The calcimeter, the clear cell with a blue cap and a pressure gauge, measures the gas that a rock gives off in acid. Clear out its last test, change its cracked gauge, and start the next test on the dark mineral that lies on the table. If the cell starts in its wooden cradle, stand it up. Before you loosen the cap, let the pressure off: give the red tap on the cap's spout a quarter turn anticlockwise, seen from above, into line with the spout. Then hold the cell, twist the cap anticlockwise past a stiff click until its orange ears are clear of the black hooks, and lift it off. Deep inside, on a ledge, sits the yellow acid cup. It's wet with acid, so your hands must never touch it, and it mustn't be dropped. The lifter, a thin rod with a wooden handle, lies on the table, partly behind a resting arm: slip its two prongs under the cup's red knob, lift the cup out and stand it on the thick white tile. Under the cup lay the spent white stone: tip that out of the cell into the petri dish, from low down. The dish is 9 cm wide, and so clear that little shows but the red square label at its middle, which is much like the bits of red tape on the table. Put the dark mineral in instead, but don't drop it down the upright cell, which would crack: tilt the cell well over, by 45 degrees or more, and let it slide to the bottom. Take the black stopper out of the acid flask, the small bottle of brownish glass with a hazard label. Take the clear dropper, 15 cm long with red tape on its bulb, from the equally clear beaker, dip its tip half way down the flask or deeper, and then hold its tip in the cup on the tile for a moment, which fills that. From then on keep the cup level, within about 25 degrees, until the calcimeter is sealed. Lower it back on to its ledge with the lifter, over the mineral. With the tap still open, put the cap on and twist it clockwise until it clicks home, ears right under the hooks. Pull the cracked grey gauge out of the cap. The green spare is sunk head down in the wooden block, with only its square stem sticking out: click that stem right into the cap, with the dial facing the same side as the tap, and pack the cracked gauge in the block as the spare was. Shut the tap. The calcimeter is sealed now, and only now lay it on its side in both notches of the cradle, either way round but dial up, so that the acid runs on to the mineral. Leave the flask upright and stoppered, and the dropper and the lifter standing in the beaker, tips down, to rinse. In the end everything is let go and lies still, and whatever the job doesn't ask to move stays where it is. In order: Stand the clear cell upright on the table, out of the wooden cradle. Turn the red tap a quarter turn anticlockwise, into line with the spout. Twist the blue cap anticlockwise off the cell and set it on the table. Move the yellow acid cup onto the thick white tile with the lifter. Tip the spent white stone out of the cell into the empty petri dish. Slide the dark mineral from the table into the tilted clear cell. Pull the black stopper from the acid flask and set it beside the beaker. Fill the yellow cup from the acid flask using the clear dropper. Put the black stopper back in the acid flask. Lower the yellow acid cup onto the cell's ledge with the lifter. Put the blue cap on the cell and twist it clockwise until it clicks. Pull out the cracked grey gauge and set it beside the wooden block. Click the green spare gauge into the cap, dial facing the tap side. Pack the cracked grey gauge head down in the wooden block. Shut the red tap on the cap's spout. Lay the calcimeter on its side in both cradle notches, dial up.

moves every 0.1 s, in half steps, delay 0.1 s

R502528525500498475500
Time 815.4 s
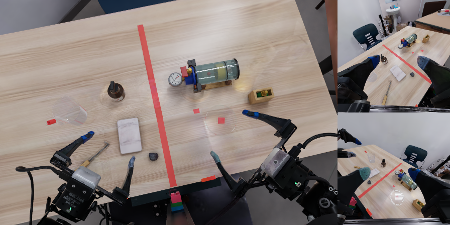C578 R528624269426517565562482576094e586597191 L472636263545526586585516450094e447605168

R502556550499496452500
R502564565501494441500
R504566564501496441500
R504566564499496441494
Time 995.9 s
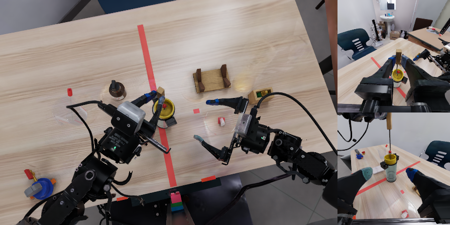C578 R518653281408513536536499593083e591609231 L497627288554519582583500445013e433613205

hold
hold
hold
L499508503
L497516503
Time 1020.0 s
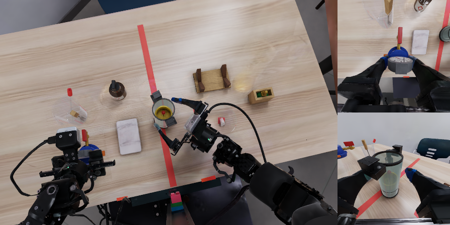C578 R495671290418507556556498583078e562627234 L450667261493590542599501515044e430606192

L558450542508516499490
R500500500498500501460 L558448546511516501490
R500500500498500501460 L556452542509516501490
R501498502500500500460 L558452542508518499490
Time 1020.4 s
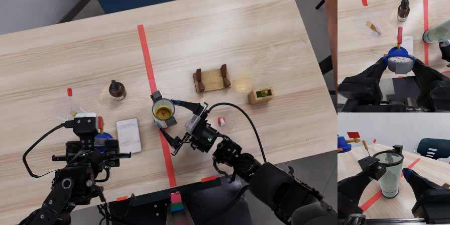C578 R495671290417507556556499583060e562627234 L462658268497589545600502502044e433613200

R501500502500500500460 L559456544508518499490e527534548
R501500502500502500460 L559458546508518499490e532534553
R501498502500502500460 L564462542508518497490
L561472543508520499490
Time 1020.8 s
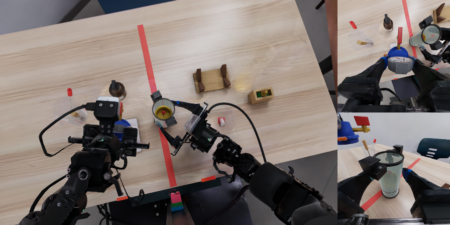C578 R495671290417507556556499583060e562627234 L473652275503588547600501492044e438618209

L565482544506522500490
L563486542504520501490
L562492541504520499490
L554498537504518499490
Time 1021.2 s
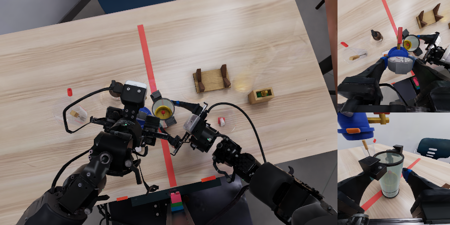C578 R495671290417507556556499583060e562627234 L485649282511587548597501477044e443620220

L548500530502516499490e516494543
L539498527504512499490e511490539
L525496523504508501490
L518504517504506499490
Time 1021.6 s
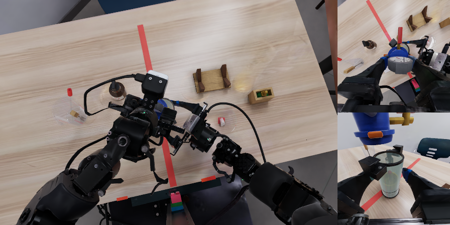C578 R495671290418508556556499583060e562627234 L494650287516587547594500467044e447620227

L518506515
L516508511502504499490
L516506510
L512504511504504499490
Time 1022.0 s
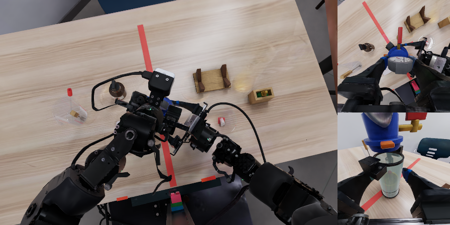C578 R495671290418508556556499583060e562627234 L497652288517587546593500464044e449620229

L512504511e497492511
L512504511e497492511
L506502511504502501490
L501498510
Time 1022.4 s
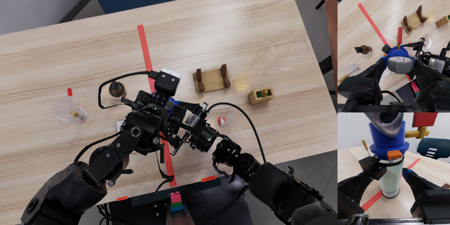C578 R495671290418508556556499583060e562627234 L499654289519587545592500462044e449620230

L501494508
L502494506
L502494506
L502494506
L502496506
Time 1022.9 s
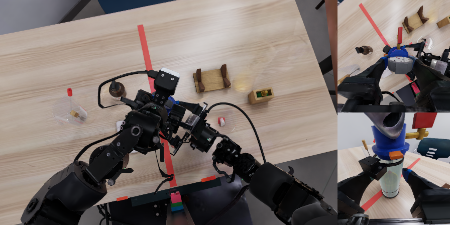C578 R495671290418508556556499583060e562627234 L499654290519587546592500462044e449620230

L501496504
L501496502
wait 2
L497504497
L496506495
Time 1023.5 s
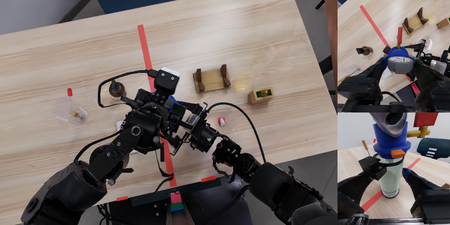C578 R495671290418508556556499583060e562627234 L499653290519586547592501462044e449620230

L495510491
L494510489
L492510490
L494508489
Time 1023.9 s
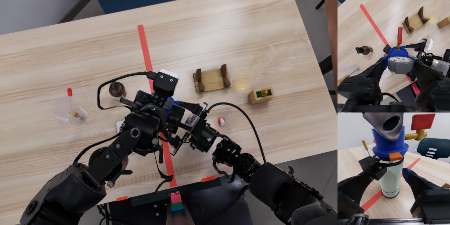C578 R495671290418508556556499583060e562627234 L499655290519586547593500462044e449620229

L497508492
L499506496498502501490
L500510500492502503490
L501512502489500504490
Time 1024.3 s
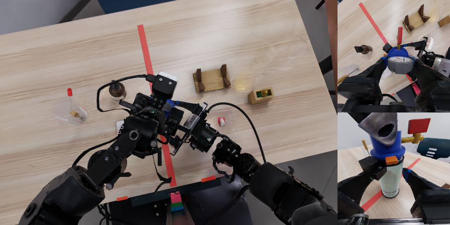C578 R495671290418508556556499583060e562627234 L498656289519586547592500462044e448620228

L504512505489500504490
L503512503489500504490
L501508502492500503490
L500504500e495492510
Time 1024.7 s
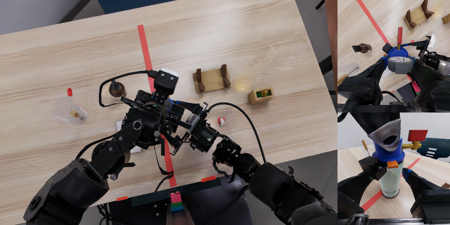C578 R495671290418508556557499582060e562627234 L498658290517590541592500462044e450620231

Le494494506
hold
hold
hold
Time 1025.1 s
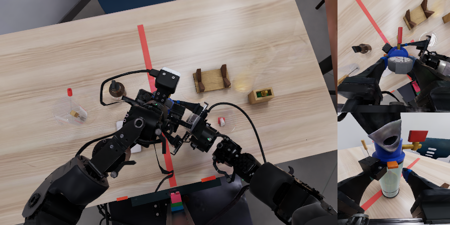C578 R495671290418508557557499582060e562627234 L499658290517590540592500461044e449619233

L500502500500516500490
L502502499500532500490
L502502499500540500490
L499502498500540500490
L499502498500540500490
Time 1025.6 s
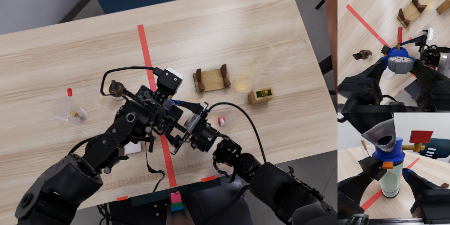C578 R495671290418508557557499582060e562627234 L499658290525590536582500443044e447617233

L501502497499540503490
L499502498499538503490e487476517
L499502498499538503490e487476517
L501502497500540500490
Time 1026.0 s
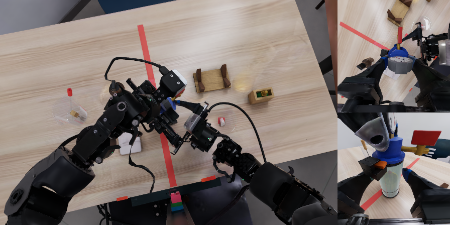C578 R496671290418508557557498582060e562627234 L499658289534590528563500422044e445614236

L497504497498540501490
L497502499498532501490
L497502499499522503490
L499502498501512502490
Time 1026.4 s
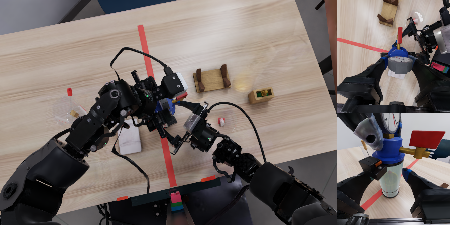C578 R495671290418508557557498582060e562627234 L499658289540590519543499410044e444611238

L501502496501508502490
L501502496501506502490
L501502496501506502490
L501502496501506502490
L501502496501506502490
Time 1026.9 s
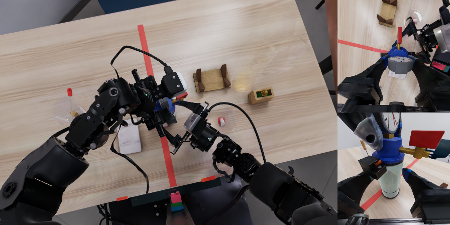C578 R496671291419507557558498582060e562627234 L499658289540590518541499409044e444610239

L499504496499506503490
L499504496
L501502496
L501502496
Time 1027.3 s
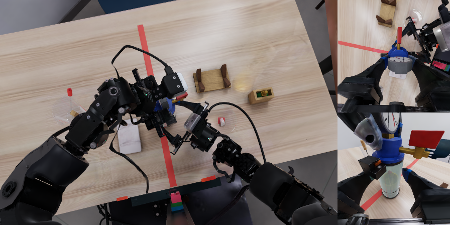C578 R496671290418507557557499582060e562627234 L499658289541590517539500408044e444610239

hold
hold
L499502498501500502521
L499502498501500502521
L500500500500498500518
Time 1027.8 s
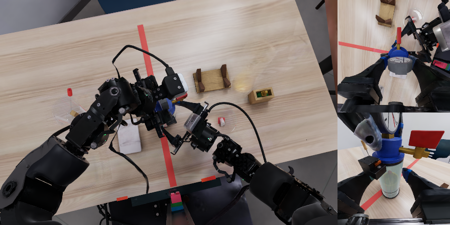C578 R495671290417507556556498583060e562627234 L498658289540590517538501407053e444610239

R505500509 L501496504
R504500507 L499496504
R504500507 L499498504
R504500505
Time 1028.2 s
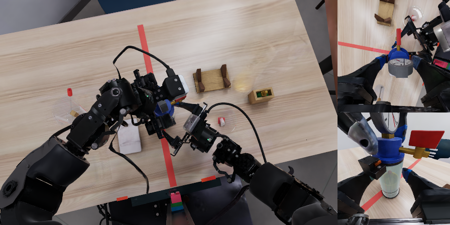C578 R495671289417507555555499583060e562627234 L498658288539591516537501407063e443610238

R504502505 L487468498504498488500
R503502503 L474440492510498478500
L476448497519496462500
L496472499525498449500
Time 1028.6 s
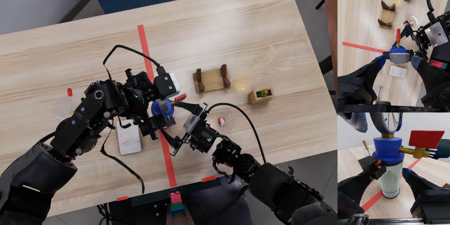C578 R495671289417507556556499583060e562627234 L496651288550584521539500408063e439609234

L500490494523498448500e467498444
L498490494522498446500e473492456
L506500500516500461495
L514520504508500472495
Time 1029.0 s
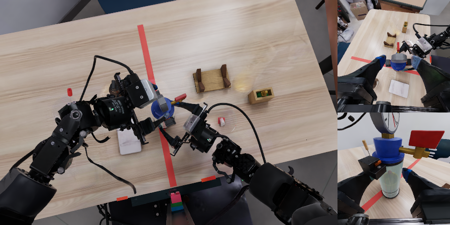C578 R495671289418507556556499583060e562627234 L497646289576555536541503409063e433609225

L516512505505500484460
L506508500501500496460e499498504
L498502501500500500460e495492504
L497502499498500501460
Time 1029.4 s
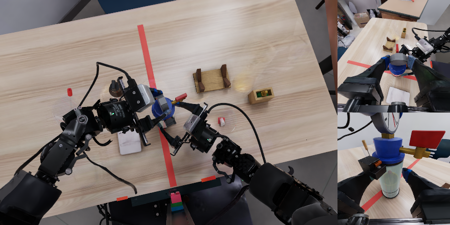C578 R495671289418507556556499583060e562627234 L500648289581546537541501409042e434611224

L497502499498500501460
L497502499500500500460
hold
hold
